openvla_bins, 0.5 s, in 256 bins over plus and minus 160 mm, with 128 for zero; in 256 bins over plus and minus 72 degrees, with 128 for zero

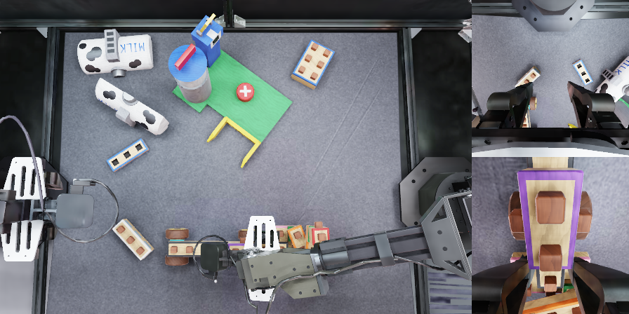R 70 195 757, 17 11 98, 1 -99 11, 31. L -314 85 633, 4 12 99, 0 -99 12, 53. Camera 844, 0 -12 -99

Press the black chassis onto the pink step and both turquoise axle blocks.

131 128 131 128 128 128 0 128 128 128 128 128 128 255
